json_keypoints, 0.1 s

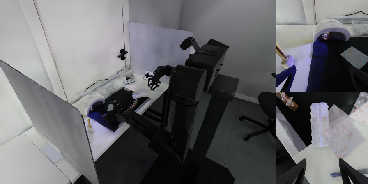R 417 -225 71, 31 40 -86, 81 -59 2, 60. L 449 232 102, 93 1 -36, 0 -100 -1, 99. Camera -128 712 760, 48 -67 -56, -81 -58 0
{"right": {"points": [380.2, -273.4, 174.7, 385.0, -201.8, 70.5, 449.9, -248.9, 72.1]}, "left": {"points": [336.9, 230.7, 145.0, 449.2, 172.0, 101.5, 448.6, 291.2, 102.6]}}

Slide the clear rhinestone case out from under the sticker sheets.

{"right": {"points": [378.7, -277.6, 167.3, 379.2, -208.3, 61.2, 445.8, -255.1, 62.3]}, "left": {"points": [336.9, 230.7, 145.0, 449.2, 172.1, 101.5, 448.6, 291.1, 102.6]}}
